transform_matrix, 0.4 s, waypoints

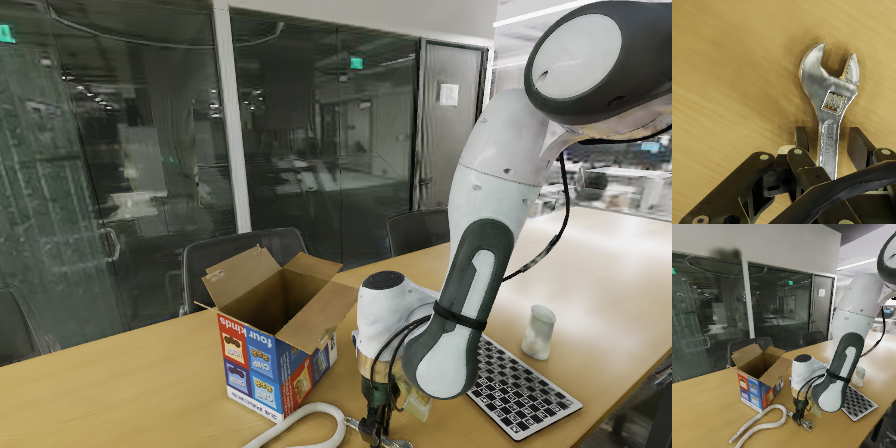R 480 170 16, 0 -1 -100, -57 82 0, 36. Camera 62 431 608, 88 -38 -30, -40 -91 -3
matrix: -0.821 -0.570 -0.003 0.480 -0.570 0.821 -0.007 0.170 0.006 -0.005 -1.000 0.016; gripper: 0.036

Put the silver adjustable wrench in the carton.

matrix: -0.823 -0.569 -0.003 0.480 -0.569 0.823 -0.006 0.171 0.005 -0.003 -1.000 0.014
